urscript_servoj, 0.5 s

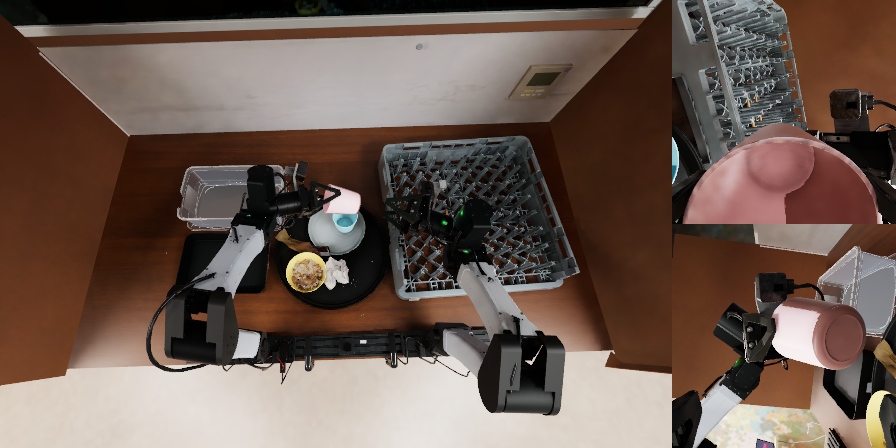R joints -4 73 34 30 -69 75, 313 -108 256, 41 91 -5, 10 -9 -99, 93. L joints -9 92 57 6 63 -49, 364 31 231, 23 -95 -21, -20 -26 94, 75. Camera 35 25 895, 36 0 -93, -4 -100 -1
servoj([-0.0674, 1.2726, 0.5905, 0.5291, -1.2069, 1.3053]) # right
rq_move(7) # right
servoj([-0.1627, 1.6072, 0.9924, 0.1060, 1.0942, -0.8490]) # left
rq_move(55) # left

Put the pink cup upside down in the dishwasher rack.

servoj([0.0238, 1.2944, 0.5415, 0.7068, -1.1001, 1.5568]) # right
rq_move(5) # right
servoj([-0.1685, 1.5321, 0.8247, 0.4586, 1.0840, -1.2595]) # left
rq_move(162) # left
